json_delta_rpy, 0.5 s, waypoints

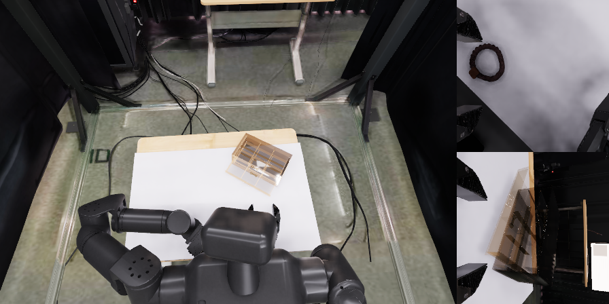R 307 -122 81, 96 -4 -27, -4 -100 0, 53. L 154 83 72, 10 -11 -99, -68 -73 1, 50. Camera -22 34 1206, 46 -2 -89, -5 -100 0

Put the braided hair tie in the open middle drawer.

{"right": {"position": {"x": 0.0, "y": 0.0, "z": -0.1}, "rotation": {"roll": -0.1, "pitch": 0.0, "yaw": 0.0}, "grip": 0.63}, "left": {"position": {"x": 0.4, "y": 0.4, "z": 1.6}, "rotation": {"roll": -0.1, "pitch": -0.4, "yaw": 0.1}}}
